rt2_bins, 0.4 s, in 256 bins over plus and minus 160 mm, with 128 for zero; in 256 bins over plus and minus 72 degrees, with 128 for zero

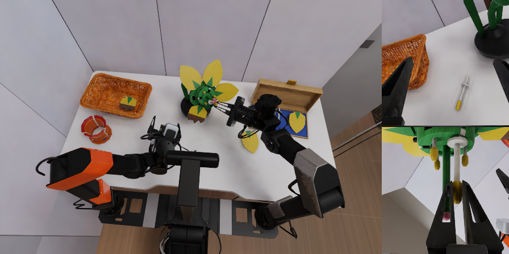R 326 -72 249, 47 86 -21, -76 27 -59, 10. L 271 108 186, 98 2 -19, -6 -93 -37, 88. Camera -106 -4 889, 46 2 -89, 8 -100 1

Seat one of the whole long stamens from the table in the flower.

0 128 127 128 128 128 128 199 145 61 117 127 127 130 20
